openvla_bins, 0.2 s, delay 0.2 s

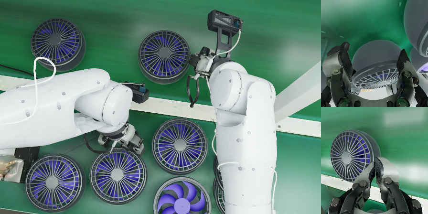R 95 -125 871, -24 -42 87, 92 18 34, 0. L -83 93 864, 11 44 89, 89 35 -28, 75. Camera 918, 0 -22 -98

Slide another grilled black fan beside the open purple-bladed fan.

129 128 128 128 129 127 0 128 133 123 128 128 129 157
